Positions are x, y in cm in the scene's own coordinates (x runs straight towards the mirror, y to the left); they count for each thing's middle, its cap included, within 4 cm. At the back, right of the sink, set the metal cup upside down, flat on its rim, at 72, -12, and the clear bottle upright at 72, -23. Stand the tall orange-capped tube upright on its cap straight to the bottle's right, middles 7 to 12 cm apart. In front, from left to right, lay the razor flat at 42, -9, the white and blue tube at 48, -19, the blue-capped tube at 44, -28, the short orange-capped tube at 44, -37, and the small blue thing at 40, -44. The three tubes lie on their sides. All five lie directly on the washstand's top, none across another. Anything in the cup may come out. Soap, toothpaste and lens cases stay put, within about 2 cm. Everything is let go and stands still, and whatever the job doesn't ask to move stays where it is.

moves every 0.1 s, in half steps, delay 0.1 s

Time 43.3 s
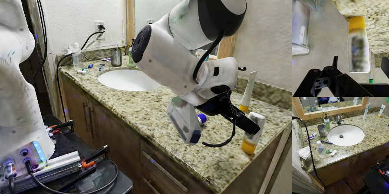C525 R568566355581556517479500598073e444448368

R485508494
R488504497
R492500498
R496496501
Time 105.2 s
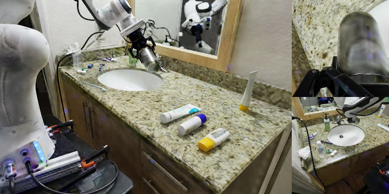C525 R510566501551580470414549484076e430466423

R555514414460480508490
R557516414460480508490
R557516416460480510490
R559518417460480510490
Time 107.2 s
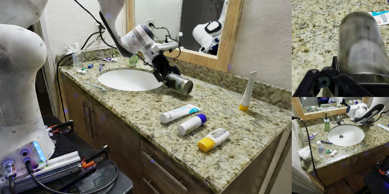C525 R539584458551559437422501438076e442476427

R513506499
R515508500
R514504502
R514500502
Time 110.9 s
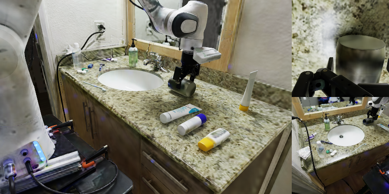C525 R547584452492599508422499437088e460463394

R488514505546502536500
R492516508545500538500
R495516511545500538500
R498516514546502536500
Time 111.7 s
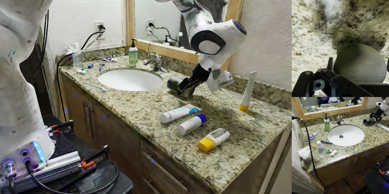C525 R547588449463581545422499437088e473471382

R493496525509500507500
R490494522507500506500
R491496516507502506500
R492498512505502504500
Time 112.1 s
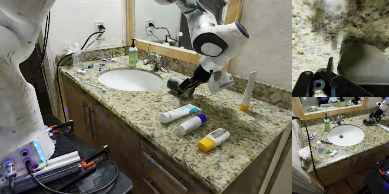C525 R547587451462581546423500436088e474473382

R490500512505502504500
R490500512505502505500
R490500512505504505500
R490500512505504505500
R490500512505504505500
R491500510505504505500
R491500510505504505500
R492502508
R492502506
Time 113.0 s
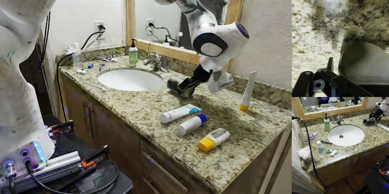C525 R547587451462580547422500437088e474473382

R492500506
R492500506
R492500506
R492500506
R492500506
R495500505
R495500503
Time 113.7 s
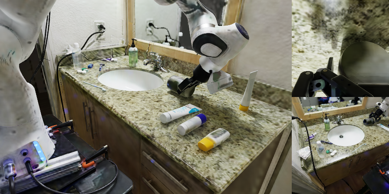C525 R546587452462579548422500437088e474473382

hold
hold
hold
R498500499500500500460
R498498499500500500460
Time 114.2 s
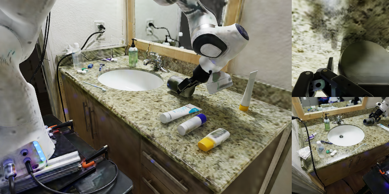C525 R546587452461579548422500438085e474473382

R498498499500500500460
R498498499500500500460
R498484499495500496460
R501468498491500493460
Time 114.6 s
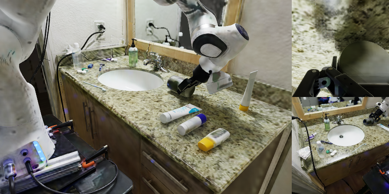C525 R546587452461579548422500438076e474473382

R501456498480500484490
R504446495468500474490
R504440493456500465490
R501440490451502461490
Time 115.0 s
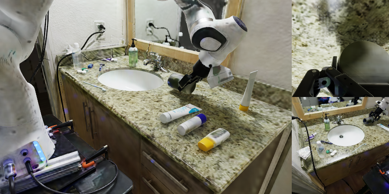C525 R547583453465584542423500437076e471470384

R499442487451504459490
R501444482451504459490
R508446479453504460490
R514446479454504458490
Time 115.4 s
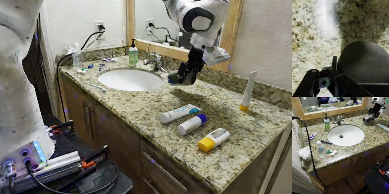C525 R547575454482597518423498436076e462463390

R524450482456504458490
R531452486456504457490
R540460490456504457490
R549466495458504457490
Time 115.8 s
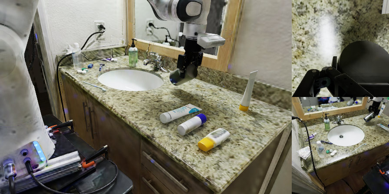C525 R550570452499600495423496436076e456460395

R556472499458502457490
R563476503458502457490
R567484504458502459490
R568488509458504459490
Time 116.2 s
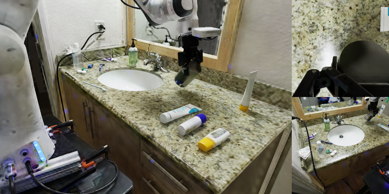C525 R556568451517595475423498436076e454462401

R570492509458504459490
R571492512456502458490
R571494514456502457490
R570494516458500457490
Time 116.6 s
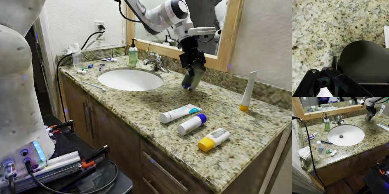C525 R562569451530586458423497437076e455468408

R558490516468500466490
R550492516472500467490
R546490515473500470490
R542488512477500471490
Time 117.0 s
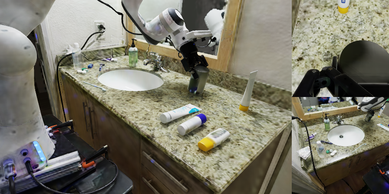C525 R568572451542571444422496437076e457476417

R534490514484500477490
R527492516489500480490
R521494514492500483490
R518500511496500486490
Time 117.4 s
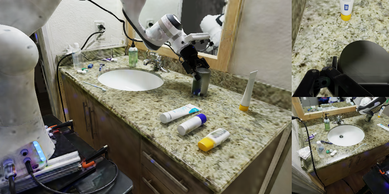C525 R570573452545565439422496438076e457481421

R516502511496498486490
R514502510497498489490
R513502512499498489490
R511502511499500489490
